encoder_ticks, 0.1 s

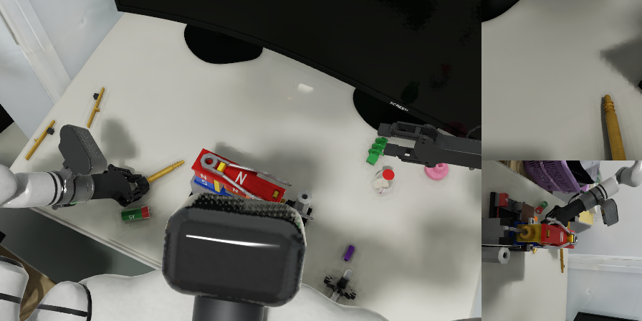R joints 16 59 -117 -68 -24 -74 -17, 345 -204 282, 26 88 -38, 5 38 92, 52. L joints -5 -78 128 79 73 30 -107, 324 237 18, 42 -51 -76, -76 -65 1, 24. Camera -44 -20 981, 42 5 -91, 13 -99 0
2229,2718,722,1277,1774,1208,1852,52,1996,1161,3500,2945,2878,2394,833,24

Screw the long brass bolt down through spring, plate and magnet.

2229,2718,722,1277,1774,1208,1852,52,1997,1161,3498,2942,2875,2396,838,0
